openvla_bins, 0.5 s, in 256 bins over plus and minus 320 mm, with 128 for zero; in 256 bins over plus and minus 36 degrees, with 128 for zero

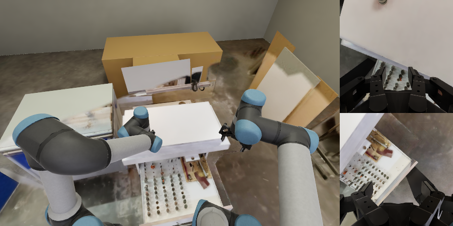R 292 149 788, 0 71 71, 77 45 -44, 85. L -155 194 1085, -1 69 72, 84 -38 38, 40. Camera 987, 0 -69 -73

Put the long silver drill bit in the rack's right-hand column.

128 128 128 128 128 128 255 106 100 128 127 113 111 120
